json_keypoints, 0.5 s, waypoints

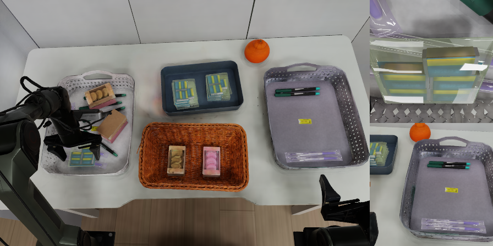R 113 -302 281, 88 2 -48, 4 -100 3, 100. L 264 360 39, -41 0 -91, -2 -100 1, 99. Camera -2 1 864, 40 4 -92, -3 -100 -6
{"right": {"points": [8.2, -303.8, 338.8, 111.0, -242.0, 278.7, 115.5, -361.6, 282.8]}, "left": {"points": [312.7, 360.7, 148.3, 262.8, 300.6, 39.5, 265.2, 419.9, 37.9]}}

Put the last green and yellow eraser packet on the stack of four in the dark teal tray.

{"right": {"points": [8.3, -303.8, 338.9, 111.1, -242.0, 278.8, 115.6, -361.6, 282.9]}, "left": {"points": [315.2, 361.9, 138.4, 265.7, 302.9, 28.6, 268.0, 422.7, 28.5]}}
